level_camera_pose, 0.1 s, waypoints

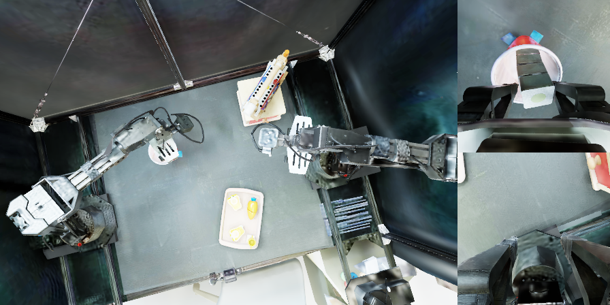R 182 748 80, -10 99 1, 15 0 99, 39. L -230 874 85, -12 97 -22, 59 -11 -80, 40. Camera 1002, 0 100 9, 100 0 0
R545687270490599501515500599039 L443718271488597478559489420040

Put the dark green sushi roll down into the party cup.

R545687270490599501516500599040 L441723271487596476560488421000
